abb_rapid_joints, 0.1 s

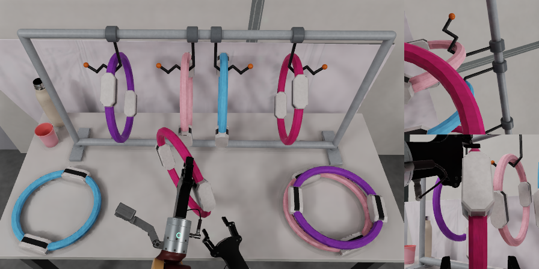R joints -4 37 -53 -102 4 -46 -29, 349 -32 165, 78 47 41, 52 -85 0, 55. L joints 2 12 37 -124 -68 -28 16, 453 32 322, 93 -17 31, -35 -21 91, 23. Camera 1 1 1008, 62 -1 -79, -2 -100 -1
T_ROB_R: MoveAbsJ [-4.0,37.5,-53.3,-101.7,3.6,-45.6,-28.8], vmax, fine, tool0;
T_ROB_R: g_MoveTo 55.5;
T_ROB_L: MoveAbsJ [1.6,12.3,37.3,-124.5,-67.8,-27.9,16.2], vmax, fine, tool0;
T_ROB_L: g_MoveTo 22.7;

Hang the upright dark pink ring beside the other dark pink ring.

T_ROB_R: MoveAbsJ [-1.8,37.5,-53.3,-104.9,6.7,-39.4,-27.2], vmax, fine, tool0;
T_ROB_R: g_MoveTo 56.3;
T_ROB_L: g_MoveTo 0.0;
